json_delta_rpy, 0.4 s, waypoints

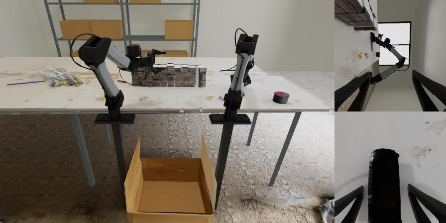R 450 -493 20, 49 -2 -87, -5 -100 0, 89. L 251 51 249, 32 -95 -2, 2 -1 100, 89. Camera -908 30 560, 87 0 -49, 0 -100 0

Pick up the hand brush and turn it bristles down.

{"right": {"position": {"x": -0.2, "y": -0.6, "z": -0.1}, "rotation": {"roll": -0.1, "pitch": 0.1, "yaw": -0.2}, "grip": 0.48}, "left": {"rotation": {"roll": -0.1, "pitch": -0.1, "yaw": 0.0}, "grip": 0.89}}
